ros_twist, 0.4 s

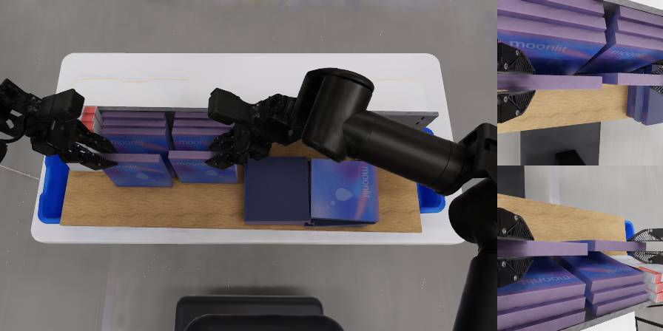R 422 89 248, -7 64 -76, 100 -1 -9, 18. L 417 315 243, -10 -50 -86, -99 0 12, 18. Camera 165 3 1002, 30 1 -95, 2 -100 0

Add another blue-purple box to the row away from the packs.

right_twist: {linear: {x: 0.009, y: -0.002, z: -0.008}, angular: {x: 0.00, y: 0.00, z: 0.00}}
right_gripper: {position: 0.000}
left_twist: {linear: {x: 0.007, y: 0.000, z: -0.006}, angular: {x: 0.00, y: 0.00, z: 0.00}}
left_gripper: {position: 0.000}
